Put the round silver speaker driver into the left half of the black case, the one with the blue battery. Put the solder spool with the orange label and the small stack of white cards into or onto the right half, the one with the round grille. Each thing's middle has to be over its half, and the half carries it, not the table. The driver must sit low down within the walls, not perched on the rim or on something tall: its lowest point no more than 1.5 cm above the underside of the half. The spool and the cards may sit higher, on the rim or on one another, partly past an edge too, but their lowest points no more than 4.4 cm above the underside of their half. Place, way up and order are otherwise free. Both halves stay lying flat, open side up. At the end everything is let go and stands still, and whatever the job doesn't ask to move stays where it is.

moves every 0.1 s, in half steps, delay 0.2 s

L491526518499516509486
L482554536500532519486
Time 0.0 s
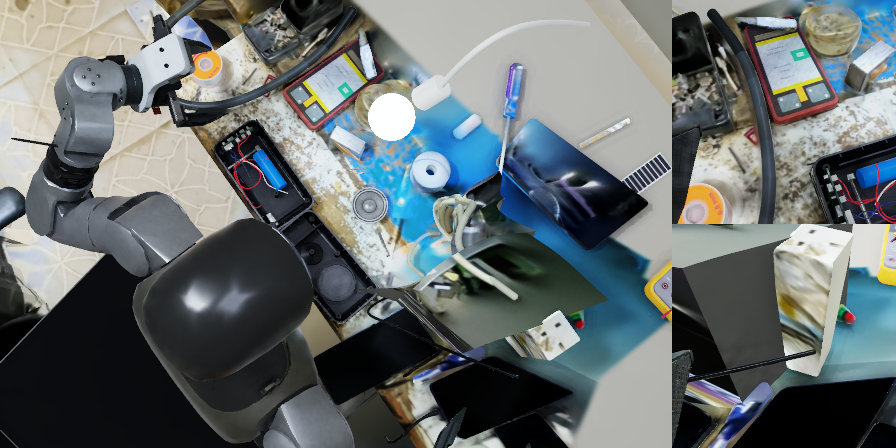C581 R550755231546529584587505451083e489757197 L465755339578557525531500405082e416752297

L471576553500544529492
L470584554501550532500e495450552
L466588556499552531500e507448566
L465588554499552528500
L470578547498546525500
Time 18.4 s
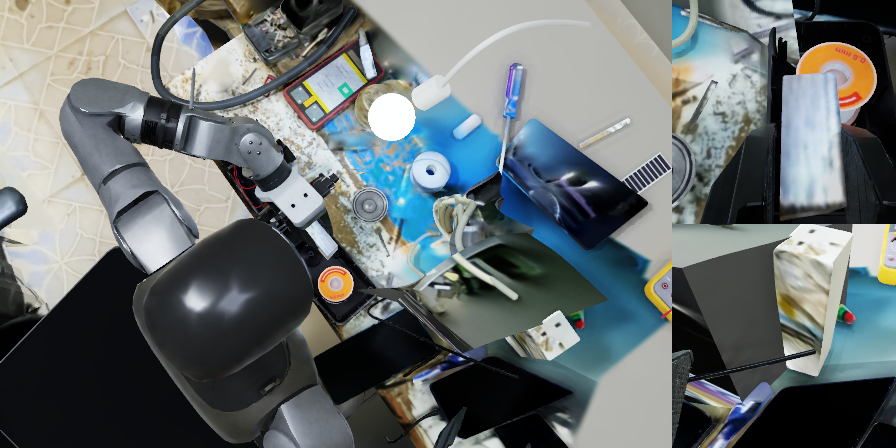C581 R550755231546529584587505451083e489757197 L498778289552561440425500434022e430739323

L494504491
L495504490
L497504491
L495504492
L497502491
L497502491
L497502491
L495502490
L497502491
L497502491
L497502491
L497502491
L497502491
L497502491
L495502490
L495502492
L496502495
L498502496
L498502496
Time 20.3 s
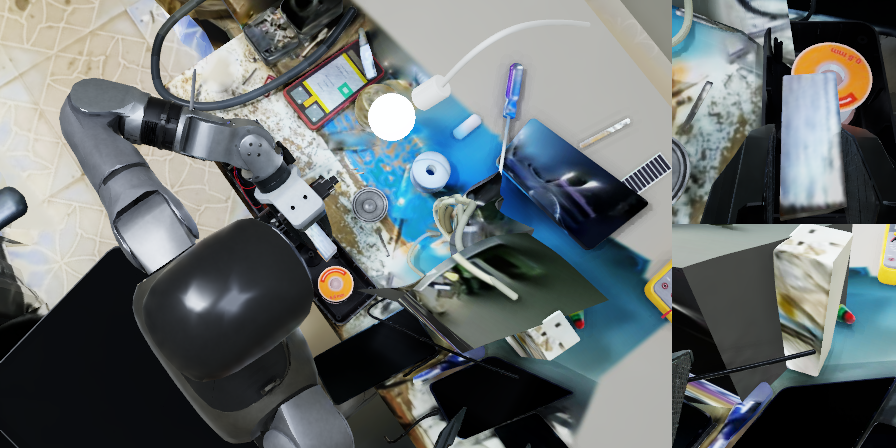C581 R550755231546529584587505451083e489757197 L498779288551561440424499435022e430739322

L495526492
L490552489
L493560493
L495554497
L497540498
L495534497
L495520497
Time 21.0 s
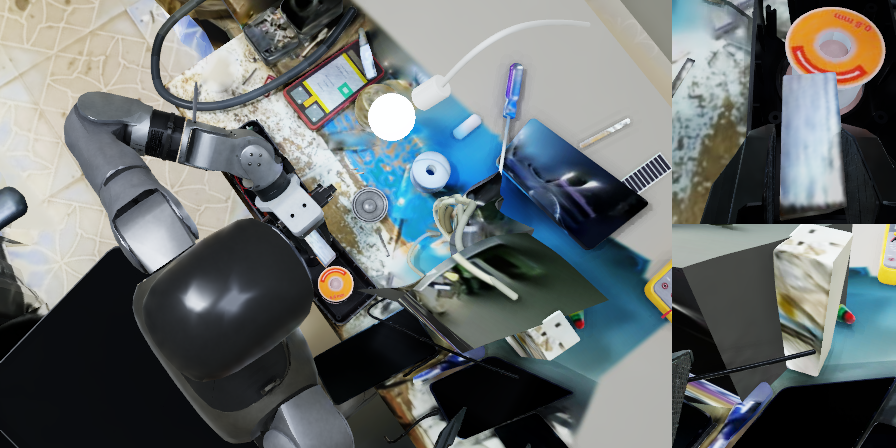C581 R550755231546529584587505451083e489757197 L498788287552561440425500434022e430744320

L494510494
L494504494497502501514
L496502495497502501508
L496502495499502502505
L497502493
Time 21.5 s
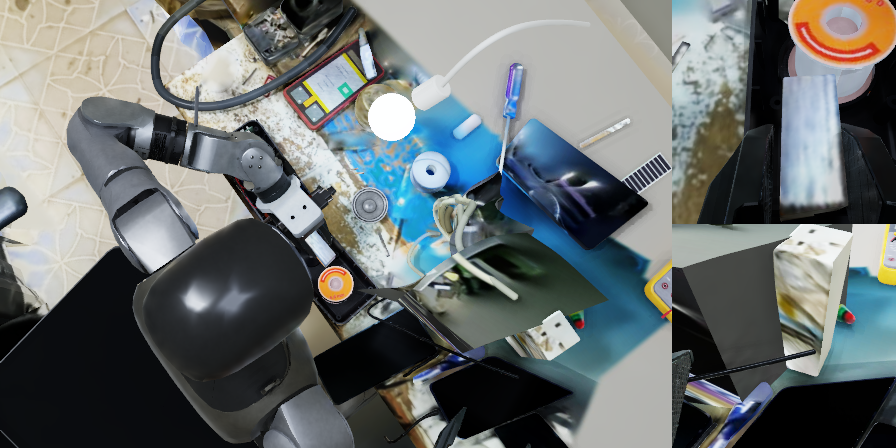C581 R550755231546529584587505451083e489757197 L498791288552561441425500434027e430746319

L497502493
L497502493
L497500493
L497500493
L497500493
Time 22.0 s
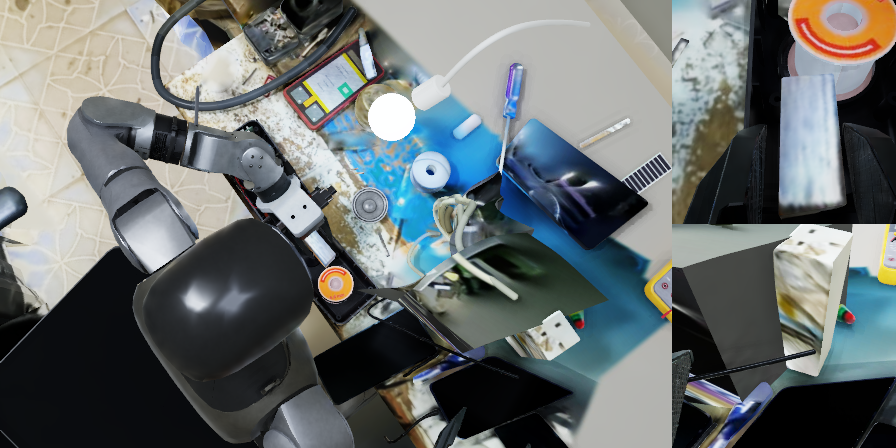C581 R550755231546529584587505451083e489757197 L497791288552562441425500434029e430746319

L497500493
L497500493
L497500493
L498500496
hold
L498472499
L500442500
L511436509500488504500
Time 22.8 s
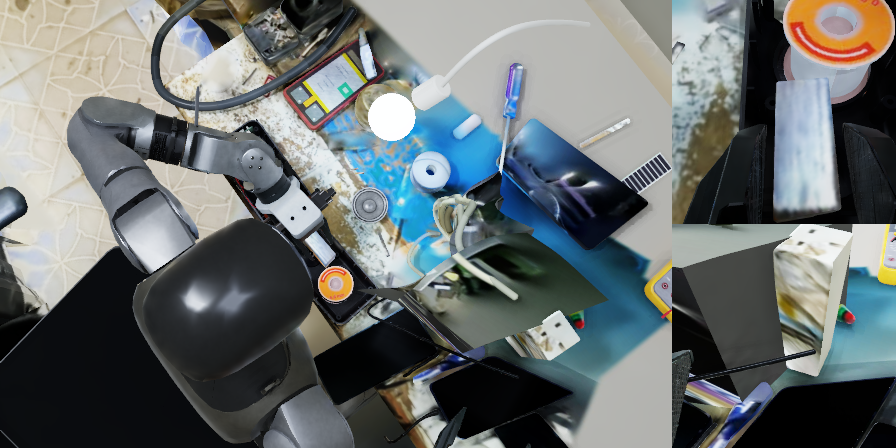C581 R550755231546529584587505451083e489757197 L497791287551562440424500435029e430745320

L524446515502478508500
L534472529506464516540
L539492539509458523540
L539506542511452526528
L536512544512452529509
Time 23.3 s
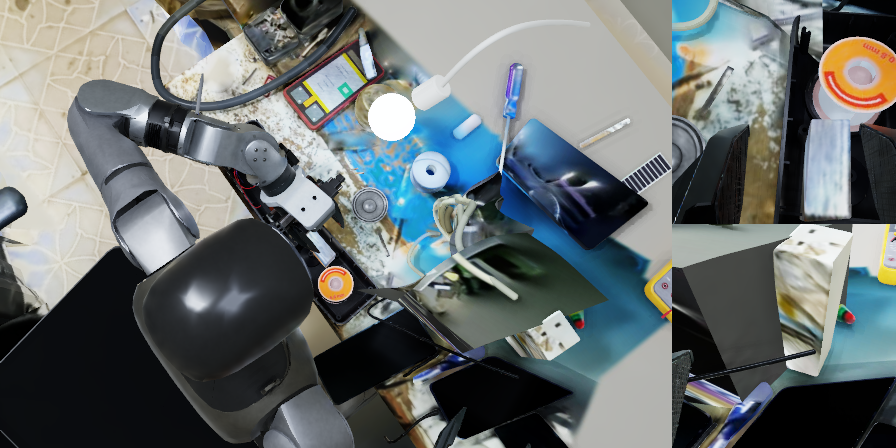C581 R550755231546529584587505451083e489757197 L502780291555566450433499426053e433742323

L530514546511452531500
L530516550511452531500
L528516552511452531500
L527514551514454530500
L511510531507472522500
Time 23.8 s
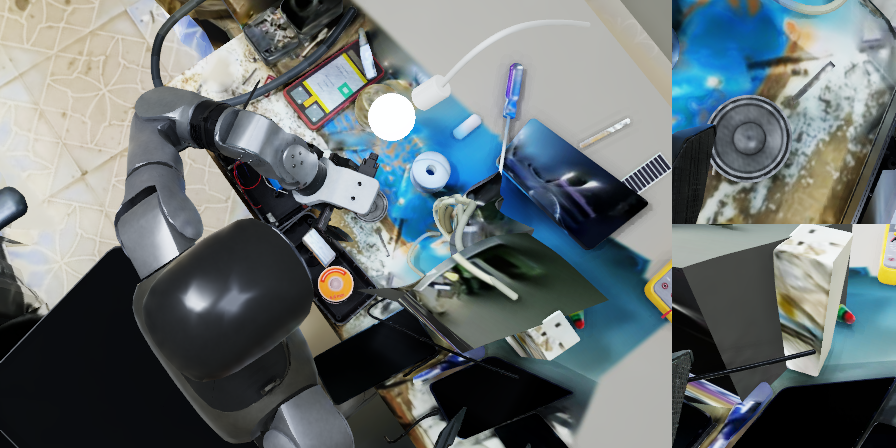C581 R550755231546529584587505451083e489757197 L513781299556579477464498407071e450750324

L498508511499490513500
L496504500
hold
hold
hold
